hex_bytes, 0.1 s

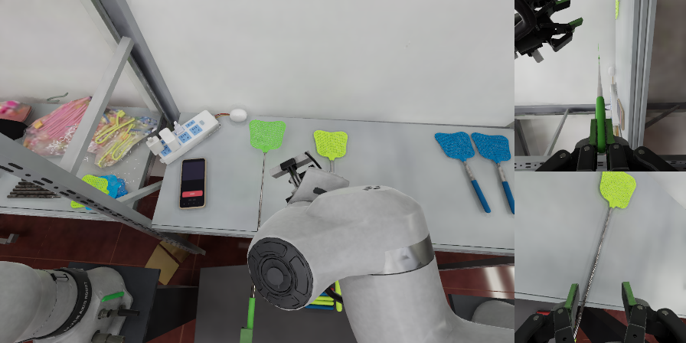R 139 514 167, 37 81 46, 82 -52 24, 55. L -39 585 -94, 7 -3 100, 1 100 3, 12. Camera 659, -3 90 43, 100 3 0

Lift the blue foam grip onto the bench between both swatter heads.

79F8037DB7C98467BB6707767F77D3800800800FFE
